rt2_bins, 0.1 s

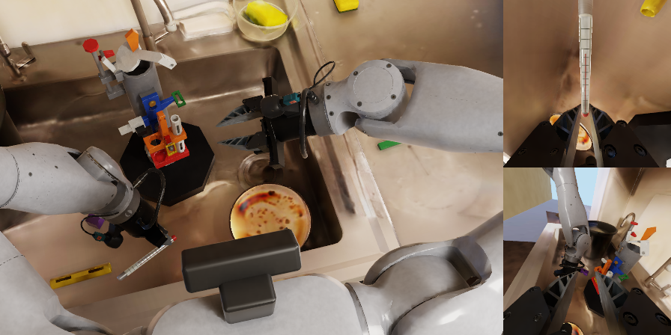R 342 -23 392, 20 89 -41, 97 -15 17, 26. L 296 114 88, -22 -39 -90, 80 45 -39, 11. Camera -71 19 1115, 43 -9 -90, -21 -98 0

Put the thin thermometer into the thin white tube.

0 124 126 130 130 125 132 176 128 128 132 127 133 133 255
